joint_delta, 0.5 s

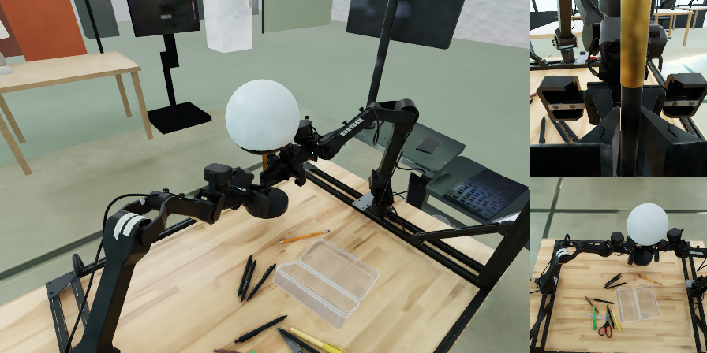R joints -52 87 37 32 -50 -12, 222 -128 189, 2 98 -19, 100 -3 -4, 13. L joints 28 132 87 32 29 5, 221 -128 143, -2 -98 -20, 100 -2 -3, 13. Camera -359 339 714, 64 -51 -57, -62 -78 0

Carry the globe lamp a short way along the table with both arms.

R460499508485459478487 L504537568480504506487
